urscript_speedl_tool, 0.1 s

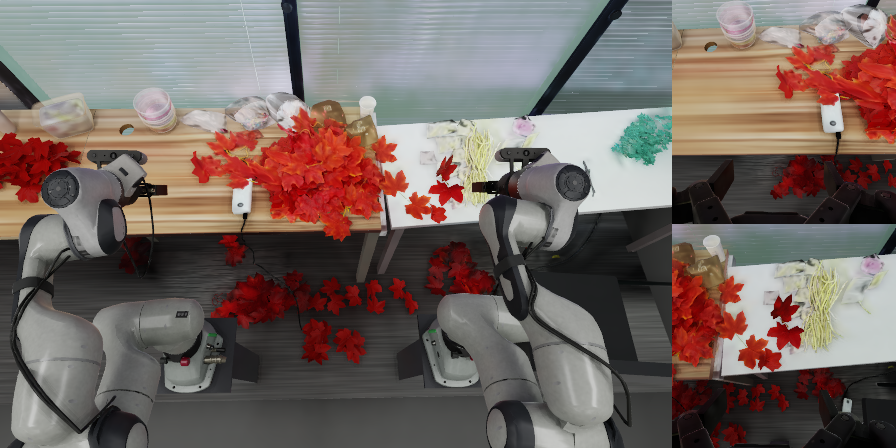R 456 923 534, 1 88 48, 100 -1 1, 88. L -497 916 513, -2 87 49, 100 1 1, 87. Camera 1323, 2 91 41, 100 -2 0

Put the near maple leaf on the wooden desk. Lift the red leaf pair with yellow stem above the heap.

speedl(in_tool([0.012, 0.002, 0.026, -0.05, -0.06, 0.05]), a=5) # right
rq_move(81) # right
speedl(in_tool([0.043, 0.063, 0.066, -0.02, 0.00, -0.01]), a=5) # left
rq_move(104) # left
